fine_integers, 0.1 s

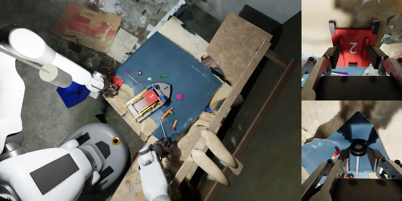R 479 -191 28, 46 0 -89, -85 26 -45, 34. L 398 321 3, 18 9 -98, -43 90 0, 55. Camera 463 -40 1087, 8 11 -99, 81 -59 0
47895,-19077,2777,-16583,21672,-4077,3416,39834,32074,298,-6496,28712,701,5488

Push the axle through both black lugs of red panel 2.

47785,-19010,3822,-16610,21524,-4116,0,39714,32040,1591,-6383,28753,701,1375
